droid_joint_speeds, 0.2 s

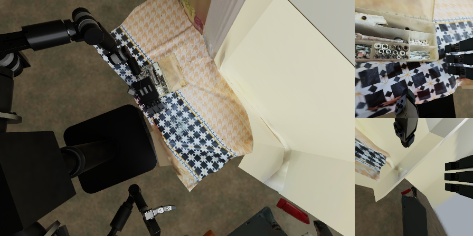R joints 95 -73 -123 -49 86 -126 -10, 344 -468 196, 92 0 -39, -1 100 -3, 114, tips -112 -40 144, -161 -174 131, -136 -196 131, -109 -214 123. L joints -157 -65 69 60 103 -57 -1, 415 199 22, 5 25 -97, 67 -72 -15, 114, tips -112 42 144, -158 169 119, -132 190 122, -106 212 122. Camera 519 -35 1200, 2 4 -100, 93 -37 0

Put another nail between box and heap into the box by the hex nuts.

[0.00, 0.00, 0.00, 0.00, 0.00, 0.00, 0.00, 0.00, 0.000, 0.000, 0.000, 0.000, 0.000, 0.000, 0.000, 0.000, 0.000, 0.000, 0.000, 0.000, -0.04, 0.14, -0.31, 0.48, -0.38, 0.34, 0.54, 0.00, 0.000, 0.000, 0.000, 0.000, 0.000, 0.000, 0.000, 0.000, 0.000, 0.000, 0.000, 0.000]
